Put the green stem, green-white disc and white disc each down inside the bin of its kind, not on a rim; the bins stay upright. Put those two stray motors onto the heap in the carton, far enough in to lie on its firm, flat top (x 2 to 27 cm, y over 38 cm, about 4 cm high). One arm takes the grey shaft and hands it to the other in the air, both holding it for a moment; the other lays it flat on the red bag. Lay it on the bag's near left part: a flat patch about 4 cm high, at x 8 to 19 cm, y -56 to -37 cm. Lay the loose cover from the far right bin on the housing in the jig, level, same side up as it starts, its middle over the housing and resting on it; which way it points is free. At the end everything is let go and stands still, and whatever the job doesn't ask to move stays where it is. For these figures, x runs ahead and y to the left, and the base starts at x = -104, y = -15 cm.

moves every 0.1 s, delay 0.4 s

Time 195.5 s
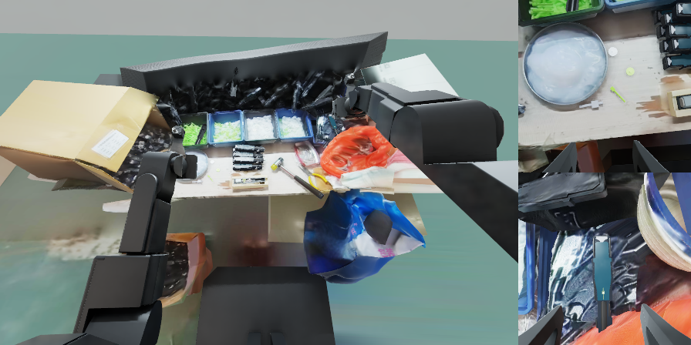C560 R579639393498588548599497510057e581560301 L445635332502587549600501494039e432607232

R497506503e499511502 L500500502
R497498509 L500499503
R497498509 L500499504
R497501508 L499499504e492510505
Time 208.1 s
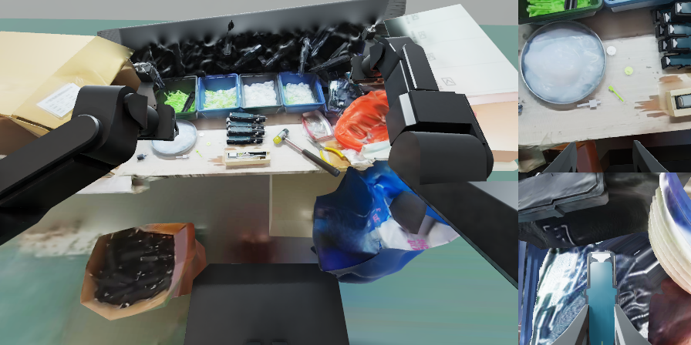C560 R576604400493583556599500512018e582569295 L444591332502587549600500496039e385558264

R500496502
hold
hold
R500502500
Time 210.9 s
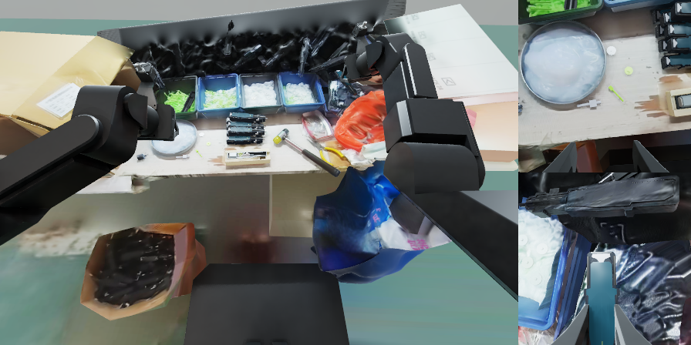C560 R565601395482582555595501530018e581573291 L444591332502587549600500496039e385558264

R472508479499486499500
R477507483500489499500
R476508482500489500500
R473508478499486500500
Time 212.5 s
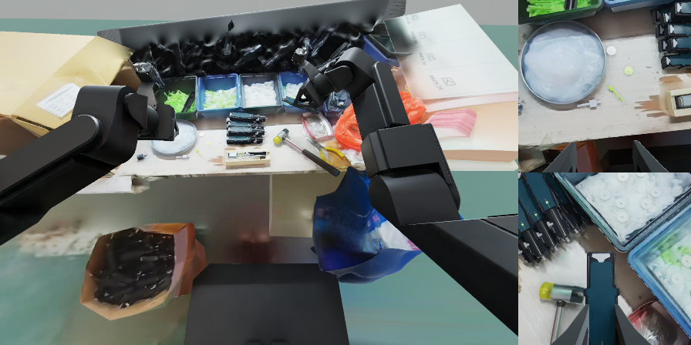C560 R526602369451582531553500585018e576581286 L444591332502587549600500496039e385558264

R482509482499489497500
R484505485500489498500
R478504482500486499500
R481505485499489499500e503491508
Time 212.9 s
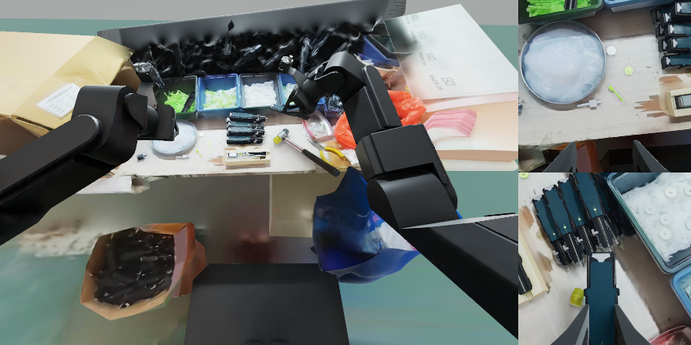C560 R515603361446581521537501593018e575581286 L444591332502587549600500496039e385558264

R476504485499489499500e501489511
R479504484501486496500
R486502490500490498500
R483509490499492498500
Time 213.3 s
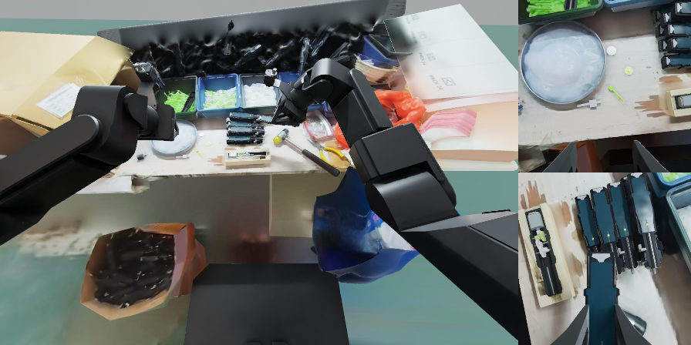C560 R507604354443582511520501598018e574580287 L444591332502587549600500496039e385558264

R476514486499490499500e492493509
R474517484499490499500e490493509
R485522489500495496500
R489523494
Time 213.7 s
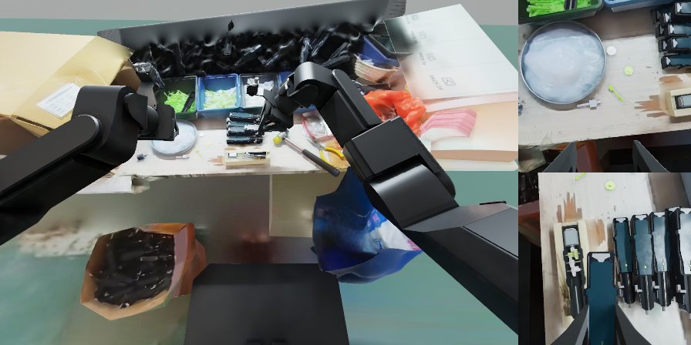C560 R498605347443582502504500600018e572578290 L444591332502587549600500496039e385558264

R491523492
R494525491497500499500
R497524491496500498500
R500522494497500498500
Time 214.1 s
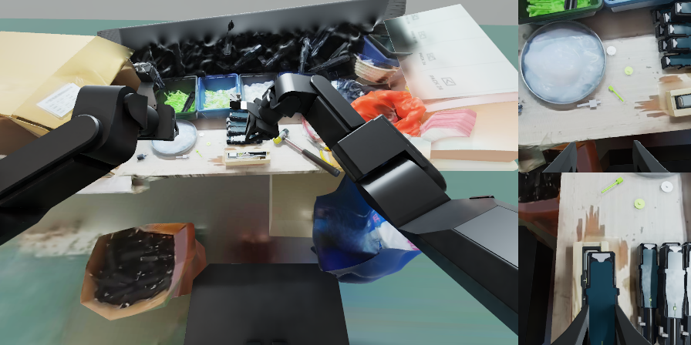C560 R489609342444583498493498600018e569577292 L444591332502587549600500496039e385558264

R500520495
R502520495497501498500
R502520494497500498500
R502520495497500498500
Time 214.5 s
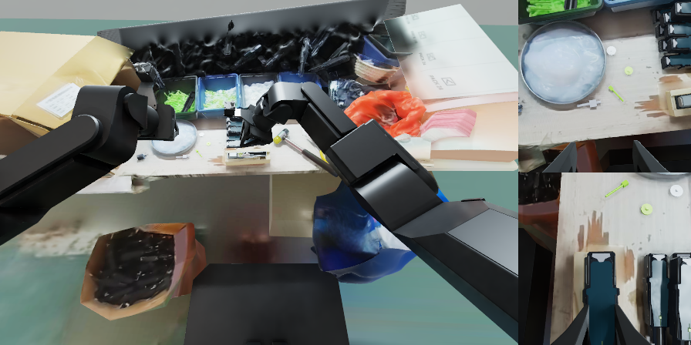C560 R485614341443582498493498600018e566578291 L444591332502587549600500496039e385558264

R502519495498500498500
R503517495
R503514495497501499500
R503513496497501498500
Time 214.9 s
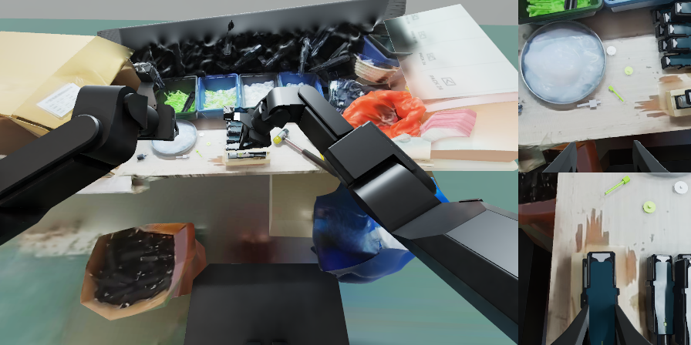C560 R485617340443582498493498600018e566578291 L444591332502587549600500496039e385558264

R503512496498500498500
R502511496
R503511496
R502509496
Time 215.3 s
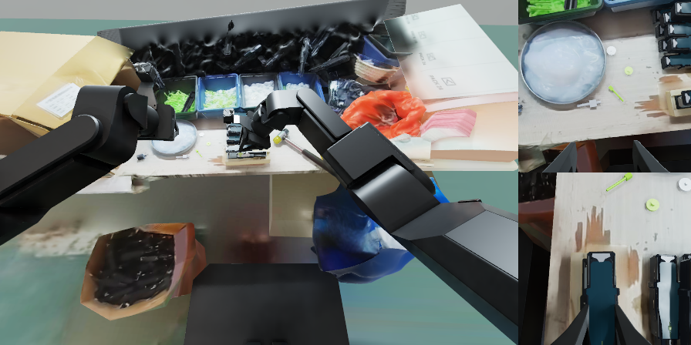C560 R485619340443582498493498600018e565579291 L444591332502587549600500496039e385558264

R501506497
R501503499
hold
hold
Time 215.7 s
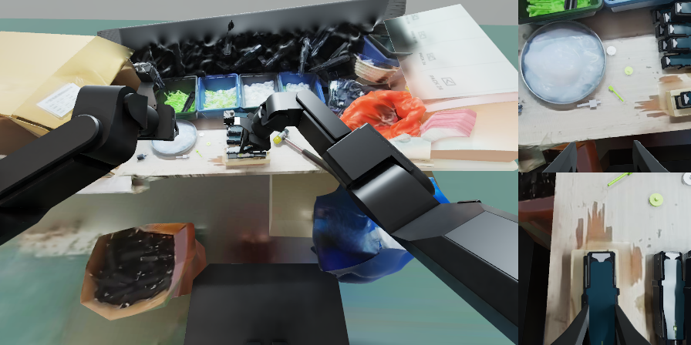C560 R485620340444583497493499600018e565579290 L444591332502587549600500496039e385558264

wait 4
R501503500
R501504499
R501505498
R501506498
R501506499
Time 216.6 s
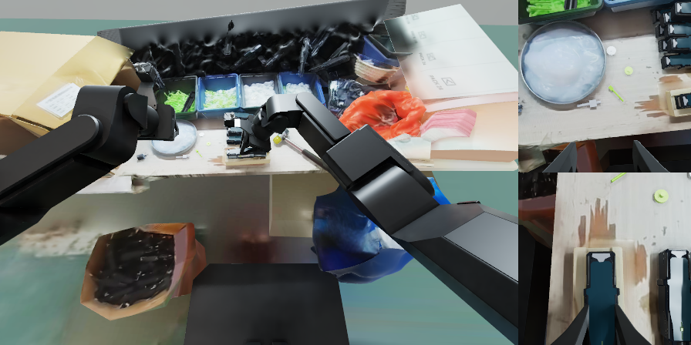C560 R485621339445583496493500600018e565579290 L444591332502587549600500496039e385558264

R501506500
R502506500
R501506500
R502507500
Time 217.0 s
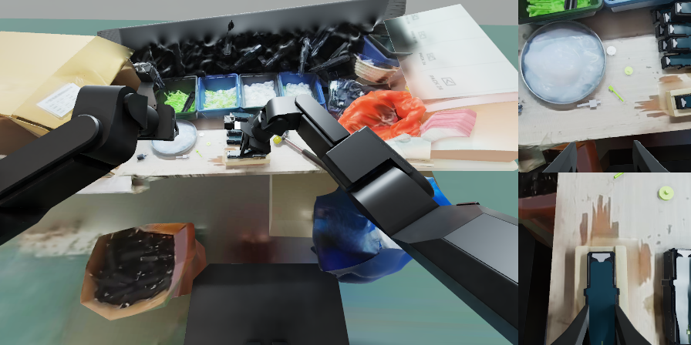C560 R485623338445583496493500600018e565580290 L444591332502587549600500496039e385558264

R500500500500500500500
R500500500
hold
hold
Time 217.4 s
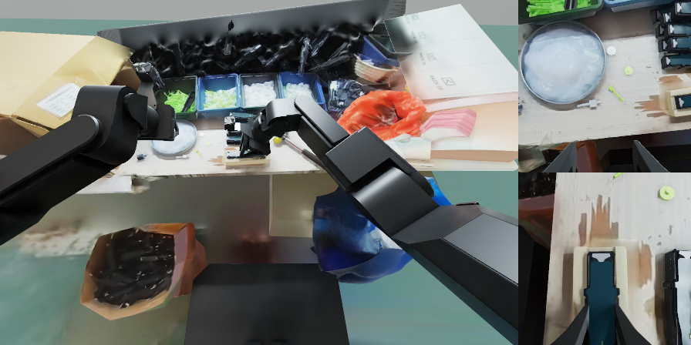C560 R485624339443582497493499600018e565580290 L444591332502587549600500496039e385558264

R500500500500500501519
R500500500500500501519
R501501500500500500513
hold
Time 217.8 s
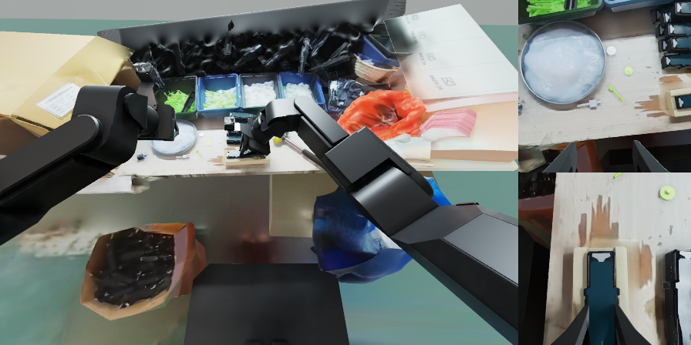C560 R485624339444583496493499600018e565580290 L444591332502587549600500496039e385558264

hold
hold
hold
R500491500
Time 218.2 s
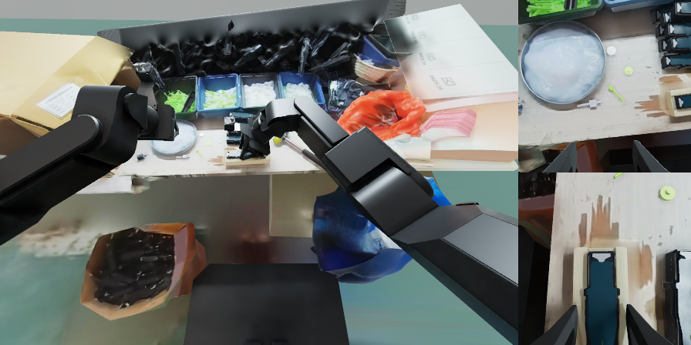C560 R485624339444583496493499600036e565580290 L444591332502587549600500496039e385558264

R500483500
R505468503504500504500
R509454505507500508500
R523457507512500511500
R533466508514500514500
R537475506514501514500
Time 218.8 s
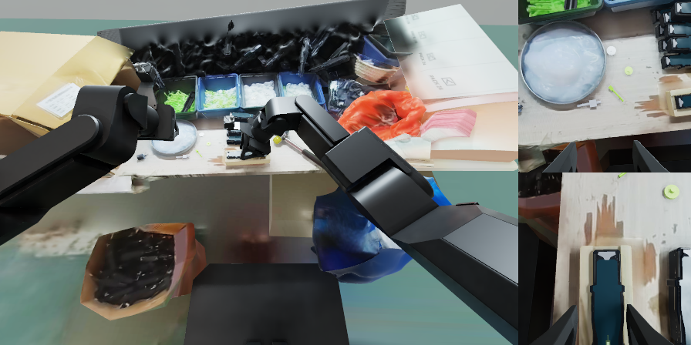C560 R485621337444583495492501600036e566580289 L444591332502587549600500496039e385558264

R536477506514501514500
R532473505514500515500
R533473506515501515500e536499482
R535474506515501514500e539495482
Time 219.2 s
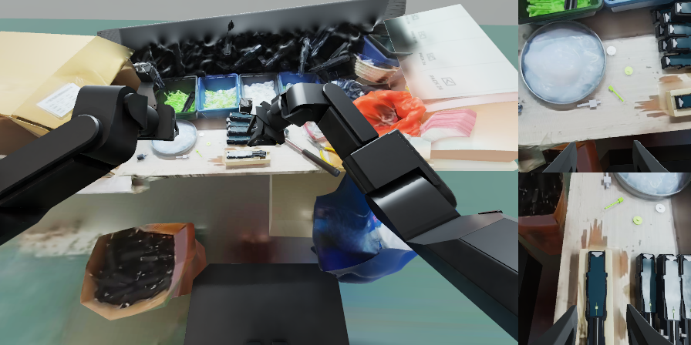C560 R493607339431572505492486599036e576582285 L444591332502587549600500496039e385558264

R539477504514500511500
R521485501508500507500
R507493501504501501500
R499495500
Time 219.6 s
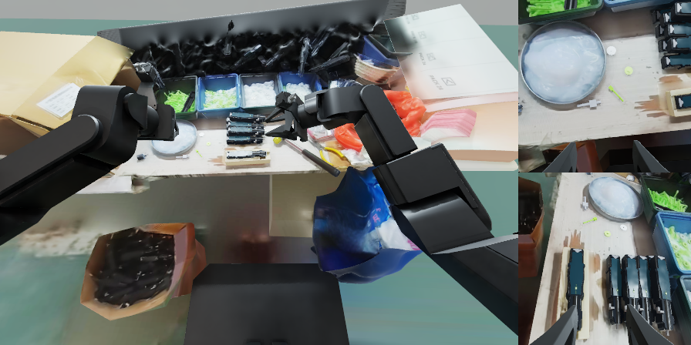C560 R505597342416552517498467594036e588583277 L444591332502587549600500496039e385558264

R498496500
R498496500
R498497500
R498497500
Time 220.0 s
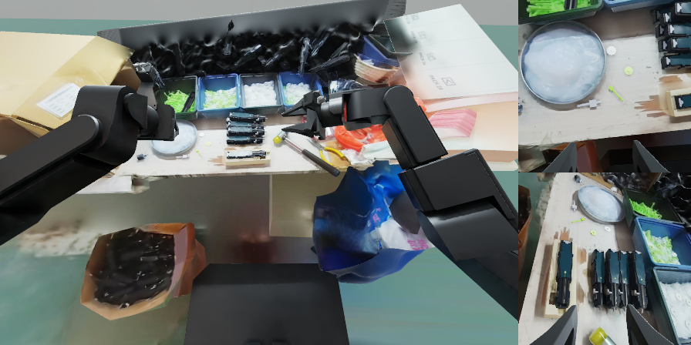C560 R514594343413544521501459591036e597582273 L444591332502587549600500496039e385558264

R498499500
hold
hold
hold
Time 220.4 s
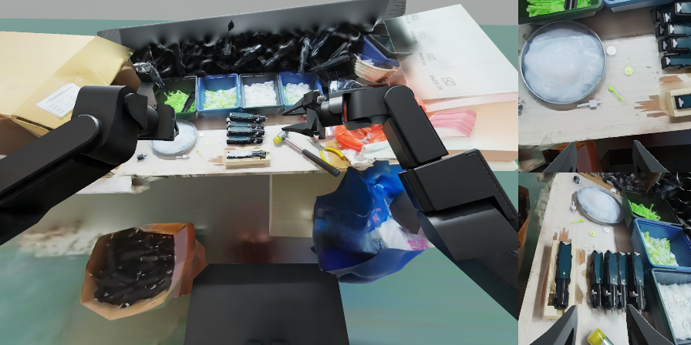C560 R513593343413544522501458591036e597582273 L444591332502587549600500496039e385558264

hold
L504509506497500500500
L507516512493500500500
L511525520489499500500
L515531524487499500500e522498533
L514530522488498500500e520494532
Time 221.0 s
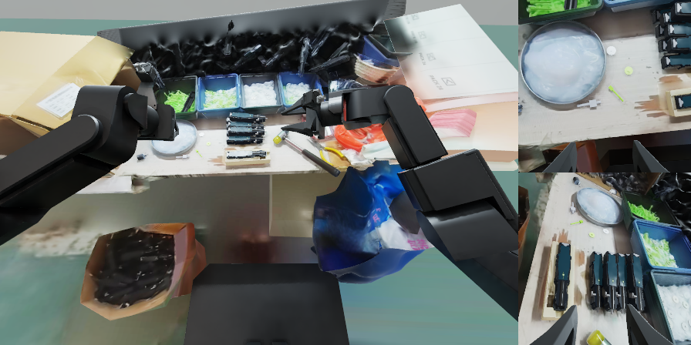C560 R513593343413544522501457591036e596582273 L444591332502587549600500495039e385558265

L508527525489498503500
L511531523487498501500
L513531522488498501500
L511531520488498501500e526496527
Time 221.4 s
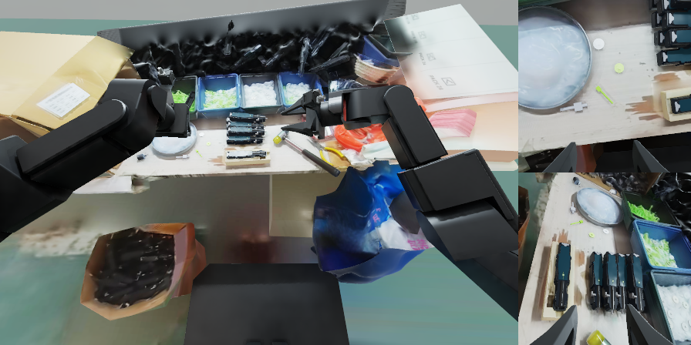C560 R513593343413544522501457590036e596582273 L448599338503593536600499495039e391558273

L509532520489498501500e525493527
L505528521492498503500
L505521510493498501500
L503521504495498500500
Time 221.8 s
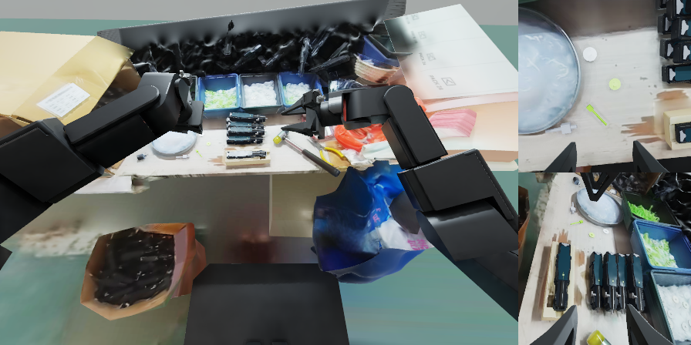C560 R513593343413544522501457591036e596582273 L453608346502598522600499496039e399557283

L502520503497499500500e508499507
L503521501497499500500e509499507
L503516501
L504513502
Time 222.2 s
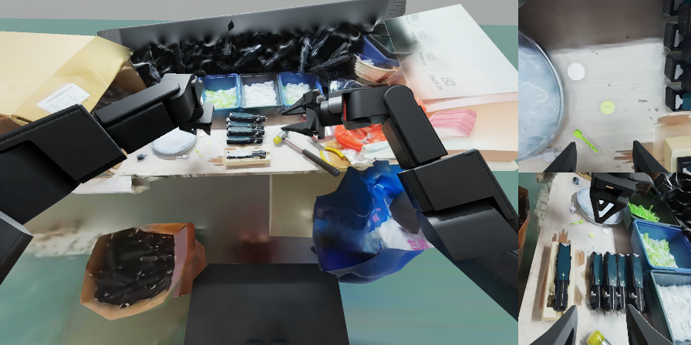C560 R513593343413544522501457591036e596582273 L455616352500599513600500497039e406556290

L505513500
L505514498497500500500
L505515497497500500500e507500505
L505516498e508500505
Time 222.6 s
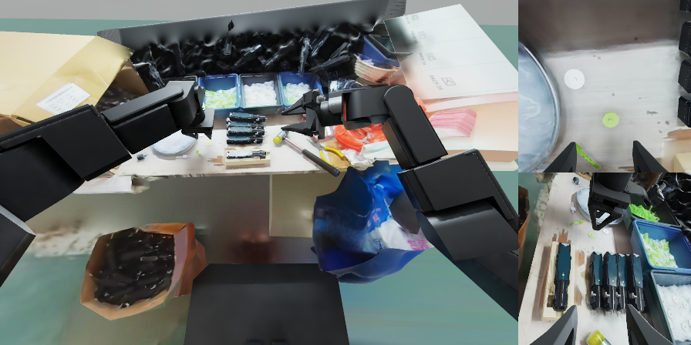C560 R513593343413544522501457591036e596582273 L455622353500599511600500498039e408556291

L502511500
L503504502
L505503501
L505503501
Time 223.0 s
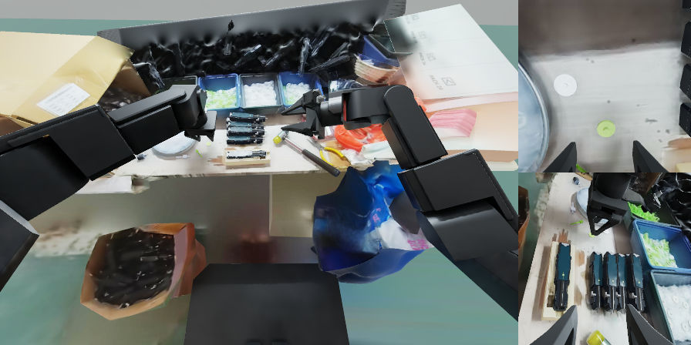C560 R513593343413544522501457590036e596582273 L455625353500600510600500498039e409556292

L505503500
L505503500
L504502500
L502502500
hold
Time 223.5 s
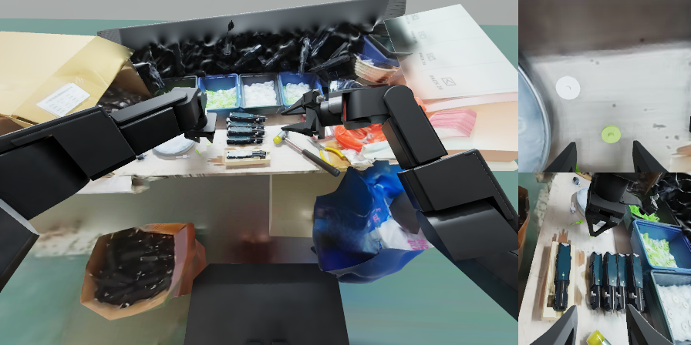C560 R513593343413544522501457590036e596582273 L455627353499600510600501498039e410556292

hold
hold
hold
hold
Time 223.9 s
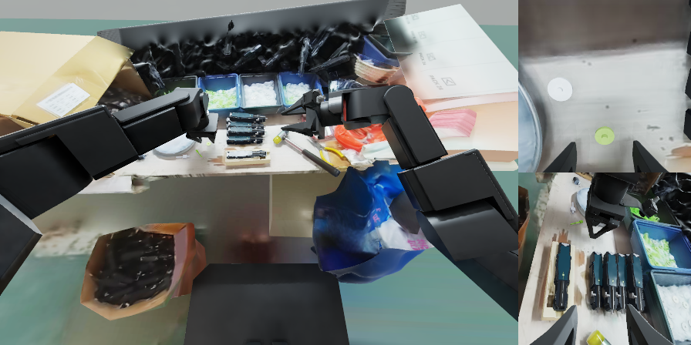C560 R513593343413544522501457590036e596582273 L456627353500600509600501498039e411556293

hold
L500503500499500500500
L500505500
L499506500
L499507500499499500500
L499509499
L500510498
L500511497
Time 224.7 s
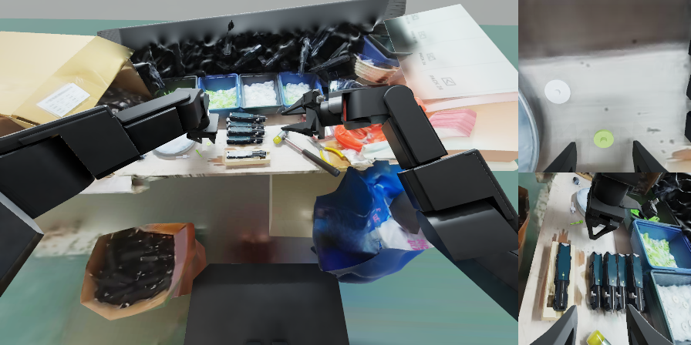C560 R513593343413544522501457590036e596582273 L456628353500600509600500498039e411556293

L500511497
L500511497
L500513496
L499514494
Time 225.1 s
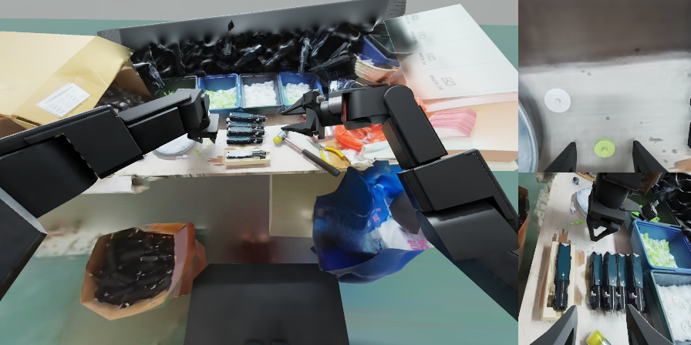C560 R513593343413544522501457590036e596582273 L456629355500600509600501499039e412556294

L499516492
L500500500500500500500
hold
hold
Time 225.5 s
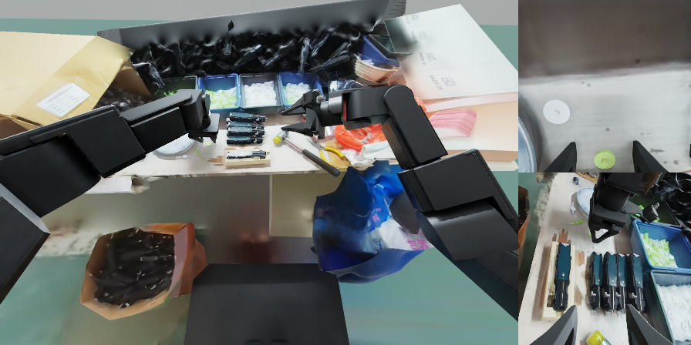C560 R513593343413544522501457590036e596582273 L456630356500599510600501498039e413557294

L501504498
L501504498500500500495
L501502499500500500495
L500501499500500500494
L499501500500500500494
L499501499500500500494
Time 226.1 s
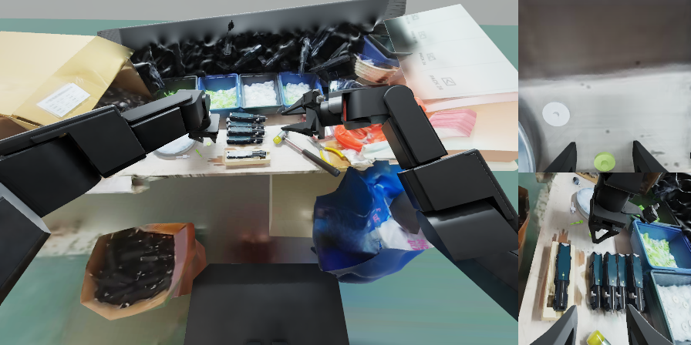C560 R513593343413544522501457590036e596582273 L456630356500599510600500498038e413557294

L499501500500500500494
L500501499500500500494
L499501499500500500494
L500501499500500500494
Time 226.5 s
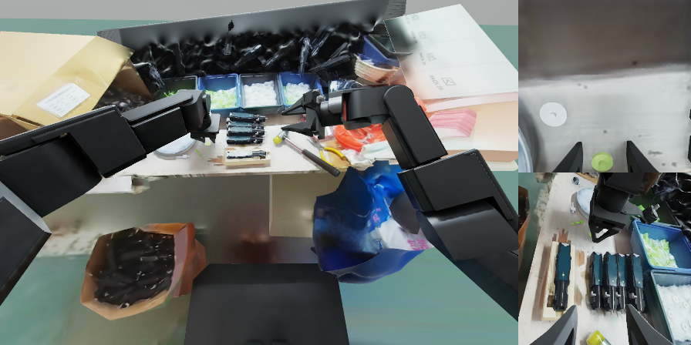C560 R513593343413544522501457590036e596582273 L456630356500599510600500498029e413557294

L499502500500500500494
L499502500500500500494
L499502499500500500494
L500501499500500500495
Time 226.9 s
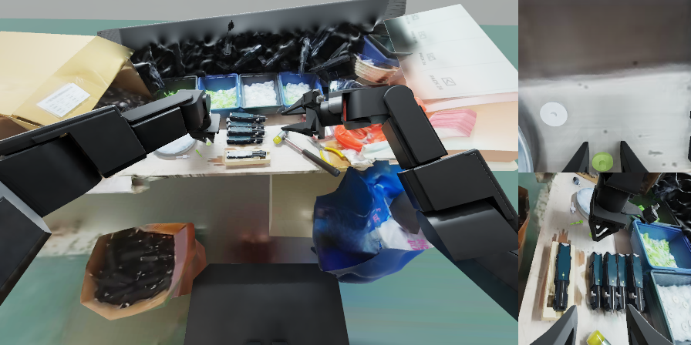C560 R513593343413544522501457590036e596582273 L456630356500599510600500498020e413557294

L499502499500500500495
L499490501501500500507
L500479502502500500500
L502458512507501500500
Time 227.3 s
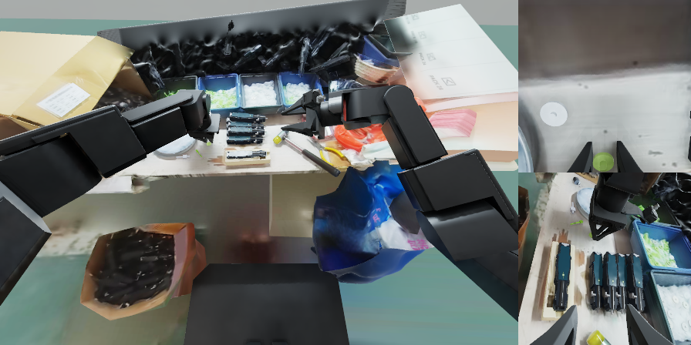C560 R513593343413544522501457590036e596582273 L456630356500599510600500498016e413557294

L500444520511500500500
L503449536515500500500
L506466542516500500500
L506483539513499500500
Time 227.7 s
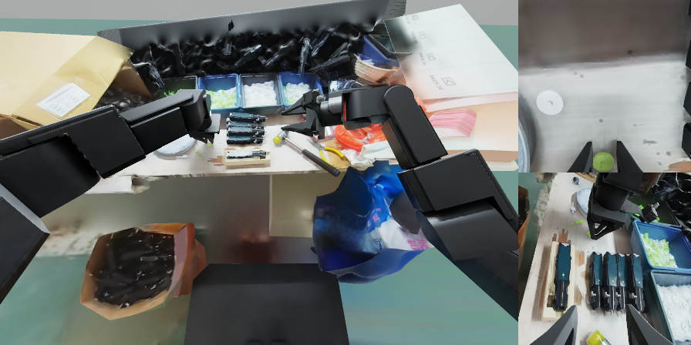C560 R513593343413544522501457590036e596582273 L457628355500600509600500499016e413556294

L507491525507499500500
L505491529508499500500
L503490539512499500500
L504490544513497501500
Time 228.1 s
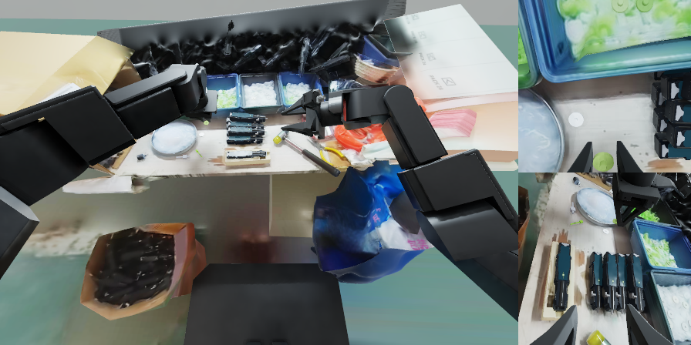C560 R513593343413544522501457590036e596582273 L457614366499596527600501500016e411551296

L504490531509498501500
L504493530508498500500
L502495538512498500500
L503496539511497501500
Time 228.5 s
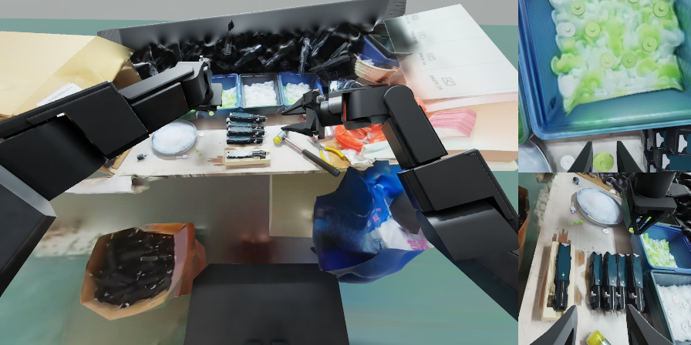C560 R513593343413544522501457590036e596582273 L460613377500592539600500500016e417552298

L502504528508497501500
L498508520506498501500
L495511514504498501500
L495508509502498501500
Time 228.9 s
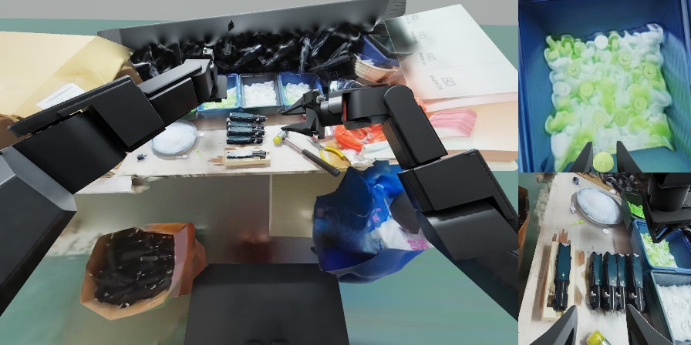C560 R513593343413544522501457590036e596582273 L462613389500586551600500501016e424553301

L499507505
L500506505
L500507503
L500507502e506507498
